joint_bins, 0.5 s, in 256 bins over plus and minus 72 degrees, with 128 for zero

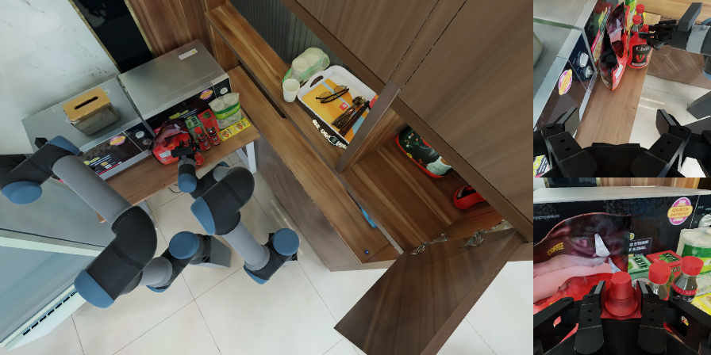R joints -138 -58 113 -212 -118 11, 499 252 219, 92 19 -34, 21 -98 0, 34. L joints -130 -93 88 -82 -128 95, 307 562 428, 45 -43 -79, -70 -72 -1, 85. Camera -135 -132 1312, 37 -1 -93, -3 -100 0

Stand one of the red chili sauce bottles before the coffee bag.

128 128 128 127 128 128 17 128 128 128 128 128 128 255
